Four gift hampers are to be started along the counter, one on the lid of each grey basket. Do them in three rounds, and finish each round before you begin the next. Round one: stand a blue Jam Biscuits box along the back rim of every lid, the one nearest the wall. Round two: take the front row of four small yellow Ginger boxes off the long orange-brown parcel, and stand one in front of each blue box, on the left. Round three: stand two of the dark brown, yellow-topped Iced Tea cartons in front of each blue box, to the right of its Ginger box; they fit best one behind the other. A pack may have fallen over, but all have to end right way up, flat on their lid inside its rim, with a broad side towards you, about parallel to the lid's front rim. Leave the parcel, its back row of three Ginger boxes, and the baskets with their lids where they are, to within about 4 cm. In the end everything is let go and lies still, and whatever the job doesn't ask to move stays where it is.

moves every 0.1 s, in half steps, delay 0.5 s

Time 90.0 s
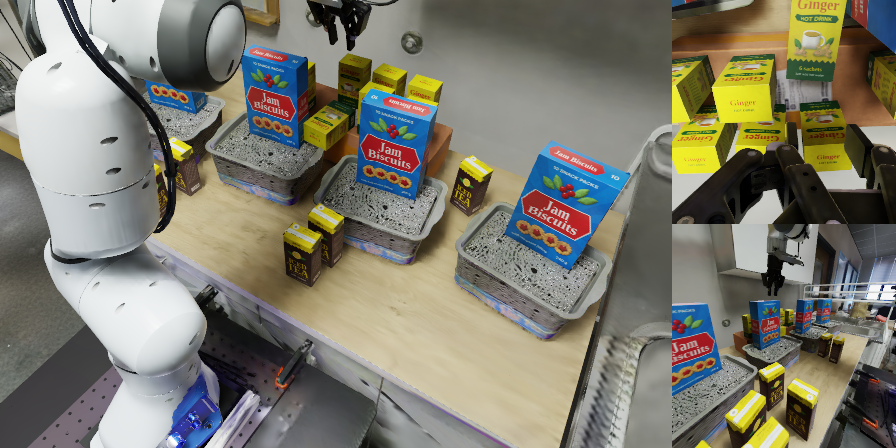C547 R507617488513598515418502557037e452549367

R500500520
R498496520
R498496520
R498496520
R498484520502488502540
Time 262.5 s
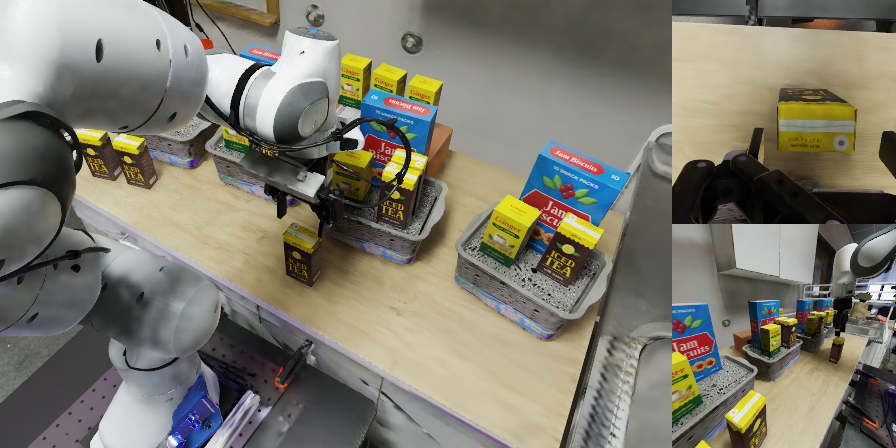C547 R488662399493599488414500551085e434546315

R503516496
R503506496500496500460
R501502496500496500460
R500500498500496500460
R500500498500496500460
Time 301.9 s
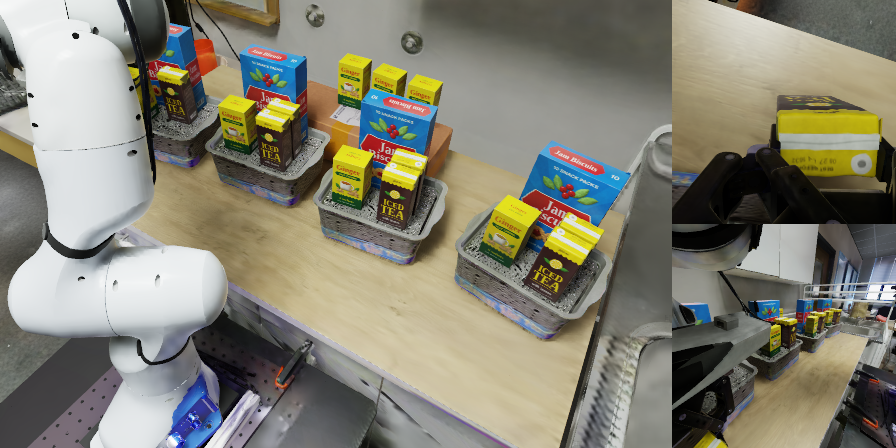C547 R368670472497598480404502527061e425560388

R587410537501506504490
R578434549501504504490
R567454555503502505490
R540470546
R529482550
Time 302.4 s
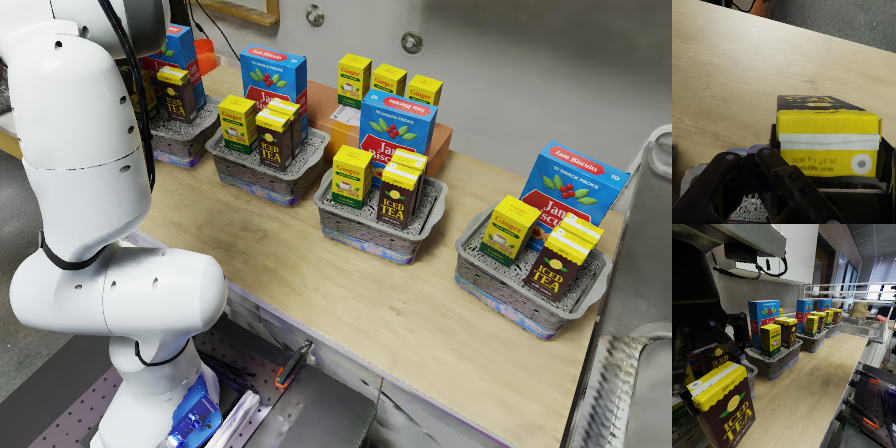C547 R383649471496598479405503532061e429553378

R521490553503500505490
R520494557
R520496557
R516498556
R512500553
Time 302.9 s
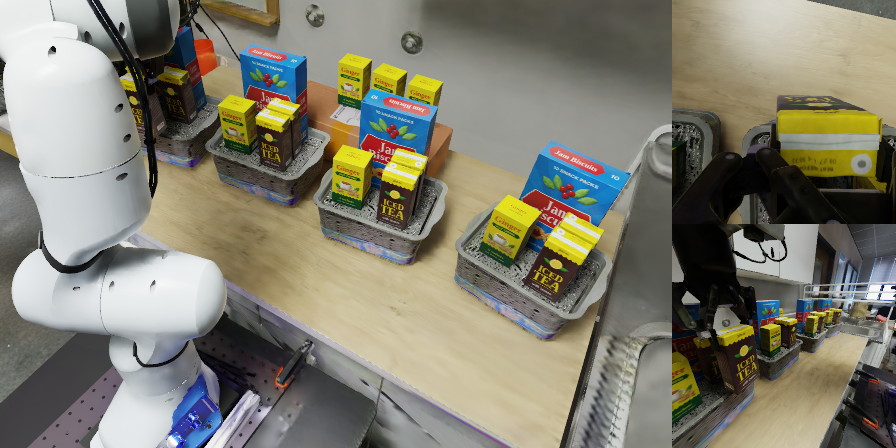C547 R399640476495598480407503536061e433551376

R507500550
R507500548
R507498548
R509498547506498499490
R510498545
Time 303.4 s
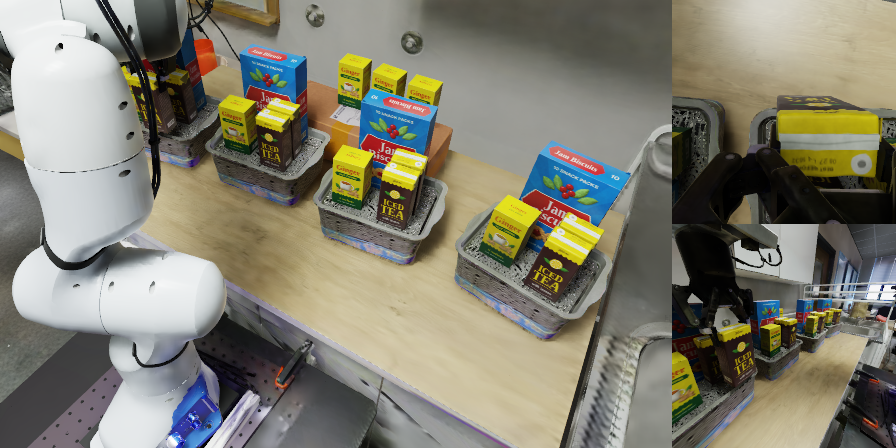C547 R403641480493598480407501537061e434553379

R507494540506498499490
R505492540506498499490
R503490539506496499490
R501490537506496499490
R501492537506496499490
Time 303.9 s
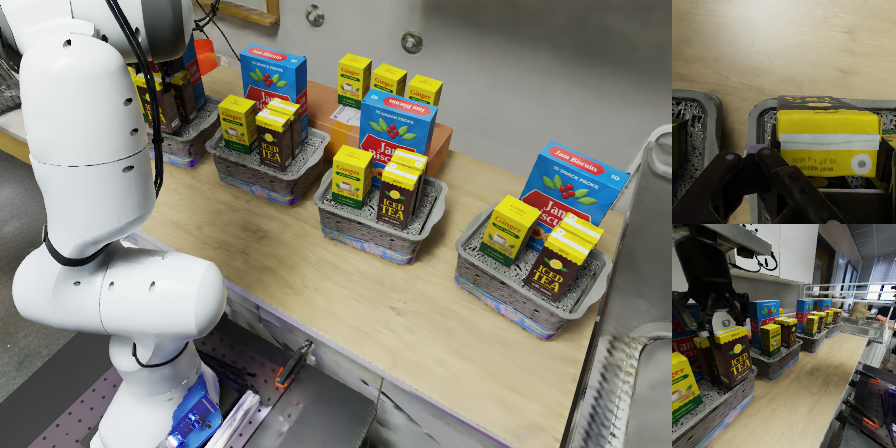C547 R404643483493598480407501537061e434555382

R502492535
R498492532
R496494524
R497496516
R499498506
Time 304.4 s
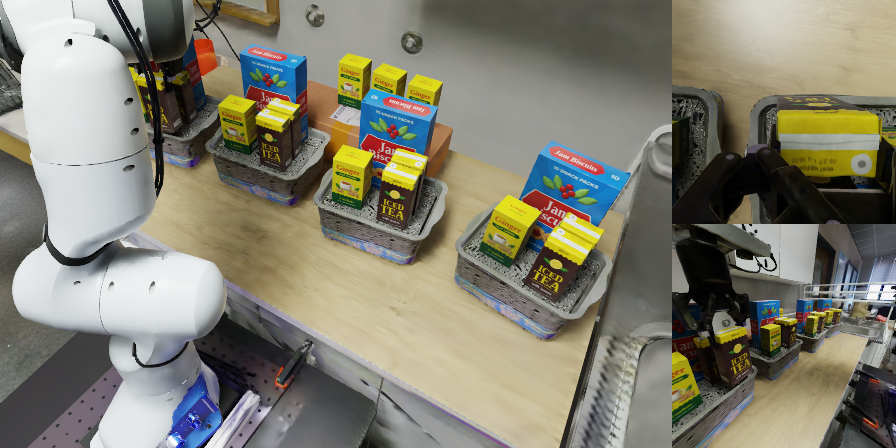C547 R405643484493598480407501537061e435555382

hold
R501498496
R499498494
R499498494
R504504503500500502490
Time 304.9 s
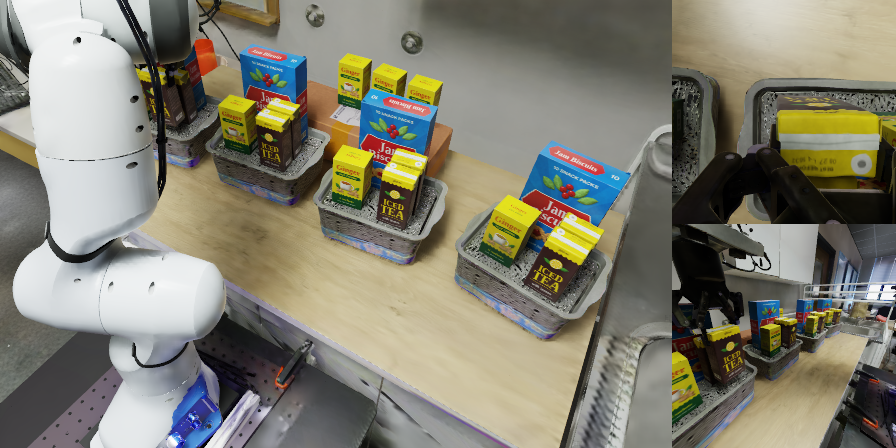C547 R405643489493598482407500536061e435556385

R506508511
R506518511
R504526511
R500530508
R499524508
R499522504
R500520502
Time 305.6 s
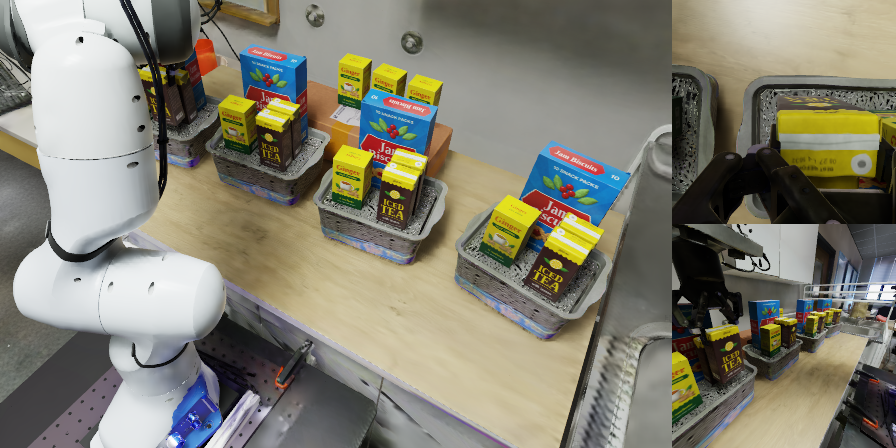C547 R406643489493598482407500536061e435557385

R500520502
R502524500
R502522498
R501518496
R501512496
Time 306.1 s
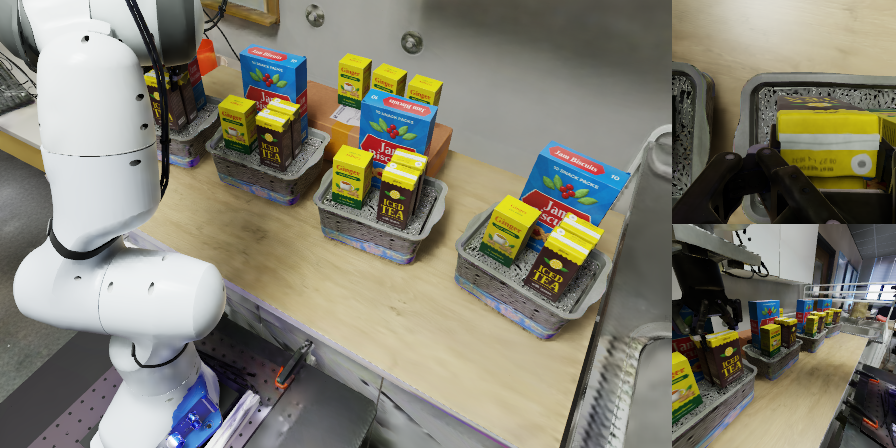C547 R406647490492598482407499536061e436558387

R503508496
R503506496
R503506496
R503506496
R503504494
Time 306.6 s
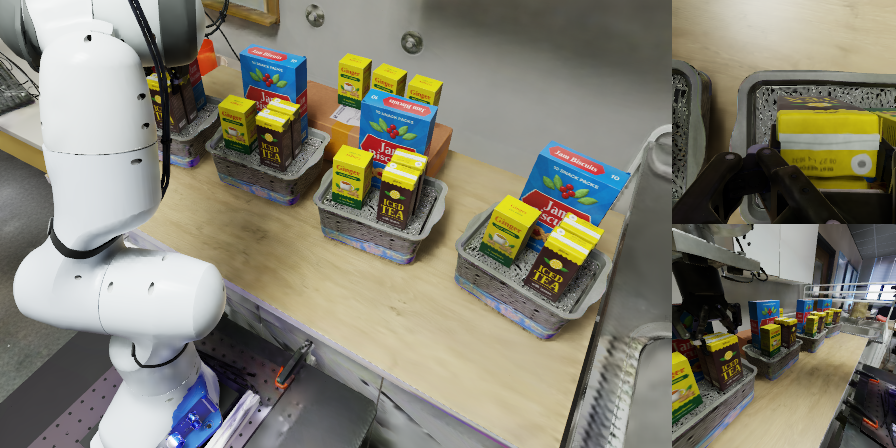C547 R406649491492598482407499536061e436559388

R503500496
R503500496
R503500496
R503500496
R503500496
hold
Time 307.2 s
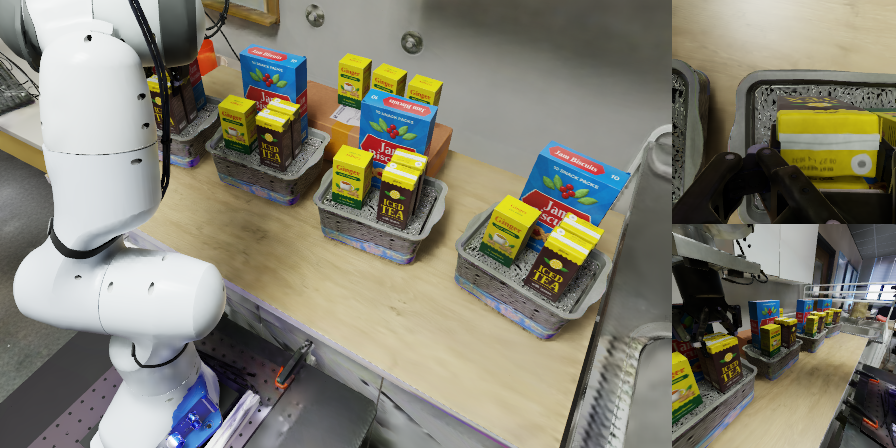C547 R405650491492598482407499536061e436559388

hold
hold
hold
hold
R496500499500500502524
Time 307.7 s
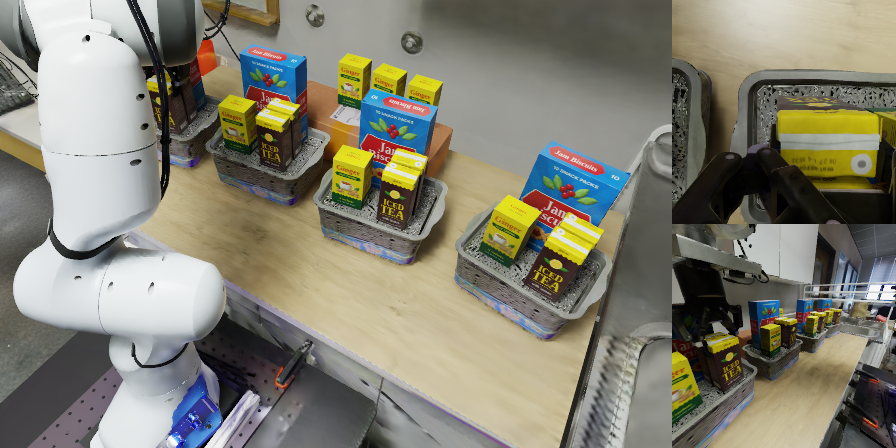C547 R406650491492598482407499536061e436558388

R496500499500500502524
R496500499500500502524
R496500499500500502517
R496502499498500502507
R496502499
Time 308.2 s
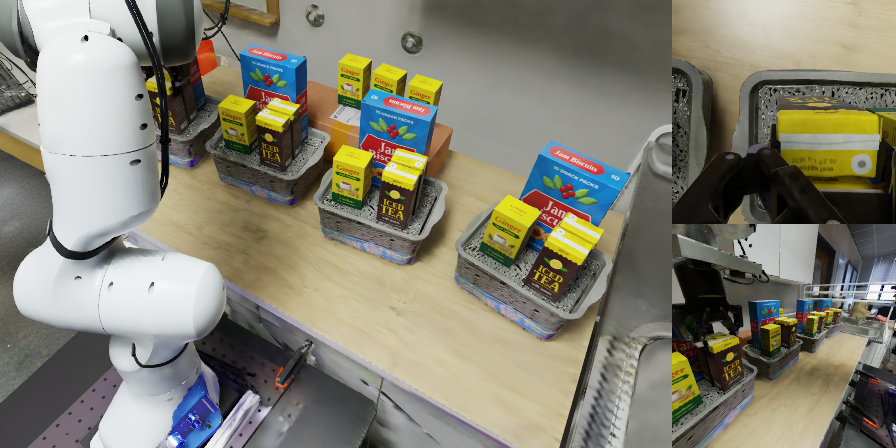C547 R406650491493598483407499536061e436558387

R498504500
R498502500
hold
hold
hold
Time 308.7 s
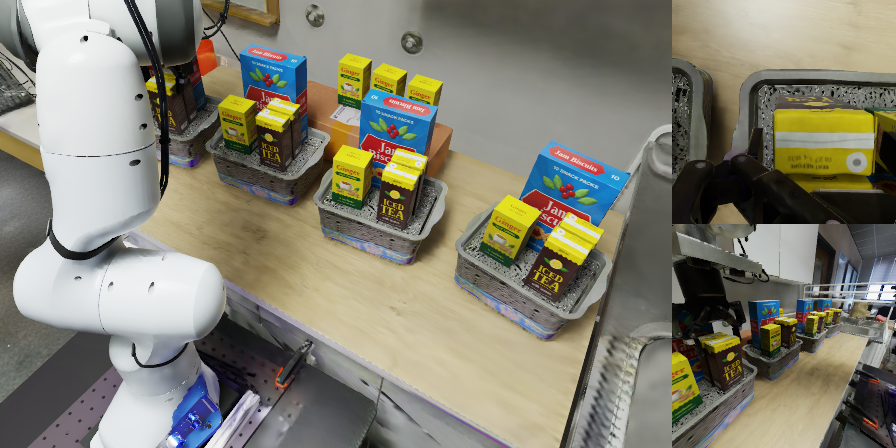C547 R406650490493598483407499536085e436558387

hold
R498490502
R499476504
R500452500
R500430498
R504400478
R507378461
R514366439
R518364426
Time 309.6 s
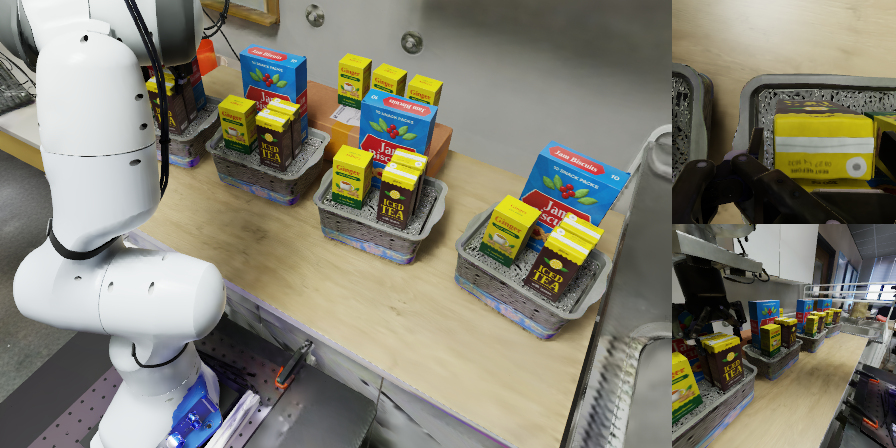C547 R406649490492598481407499536085e436558387

R524374419
R524388415
R521428435
R516466456
R513494476
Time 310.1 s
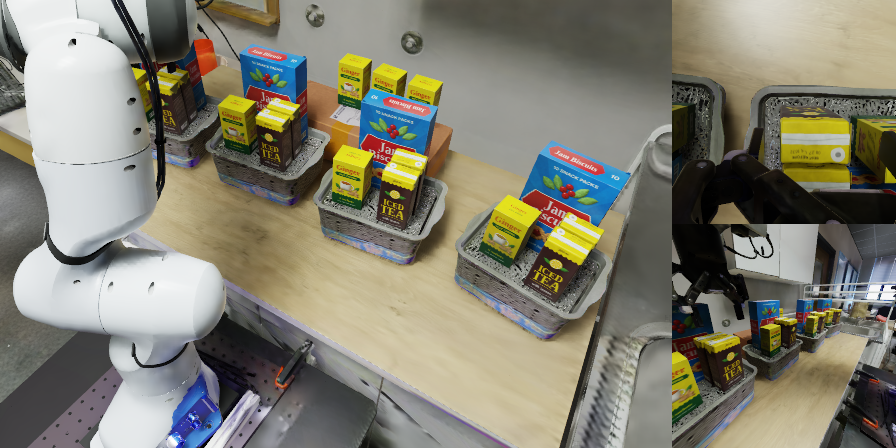C547 R406632485492598481406499535085e435555382

R510508488
R512510492
R509506496
R509502498
R504498499
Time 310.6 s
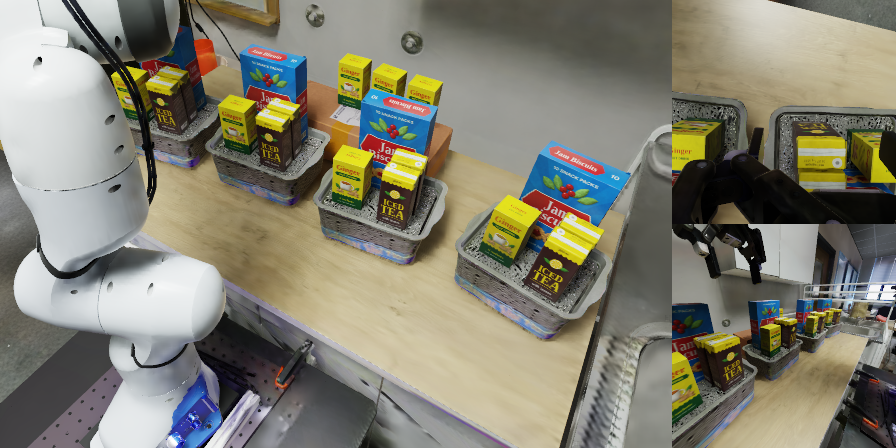C547 R408614475492598482406499535085e434549370

hold
R498496502
hold
hold
hold
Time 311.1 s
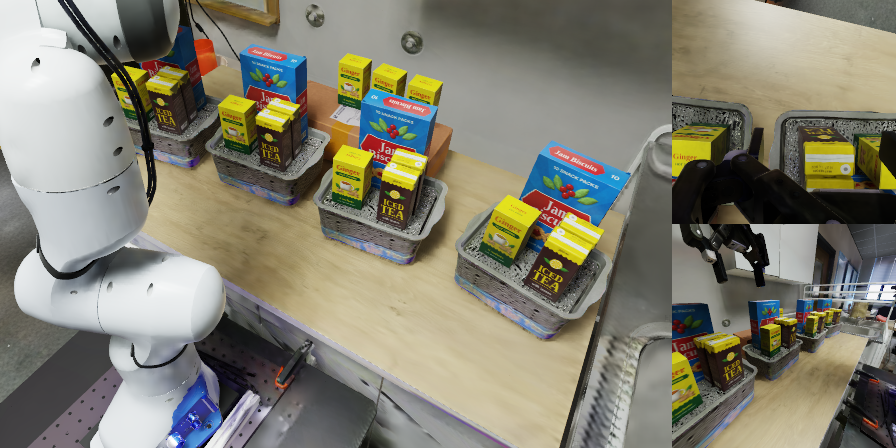C547 R409615473492598480407499536085e435548369

hold
hold
hold
hold
hold
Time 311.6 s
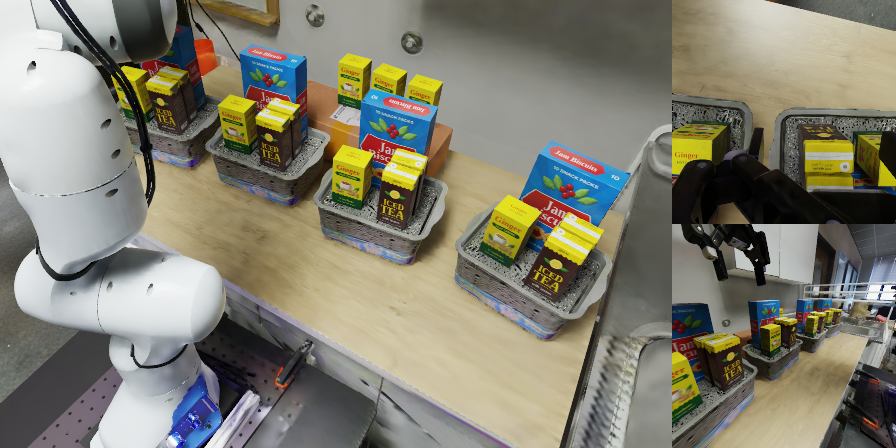C547 R409615473492598482407499536085e435548368

hold
hold
hold
hold
hold
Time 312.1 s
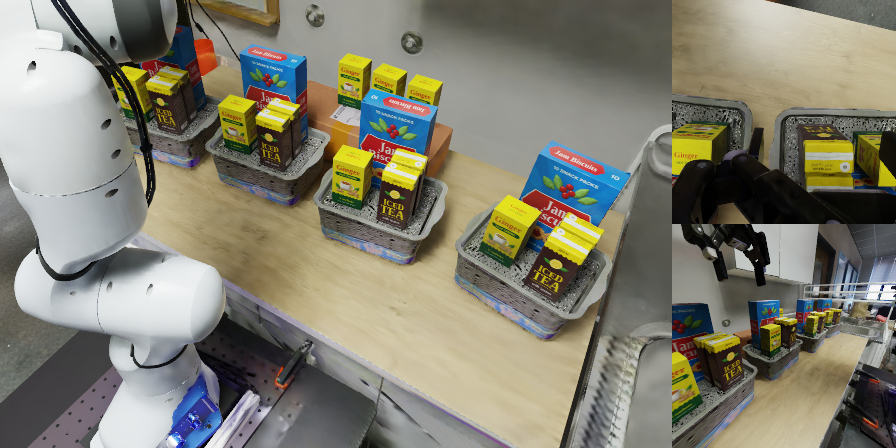C547 R409615473492598482407499536085e435548368

hold
hold
hold
hold
hold
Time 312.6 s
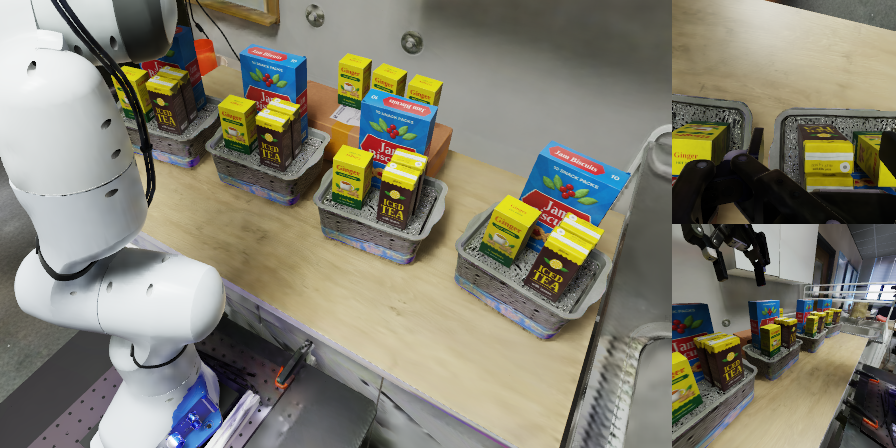C547 R409615473492598482407499536085e435548368

done
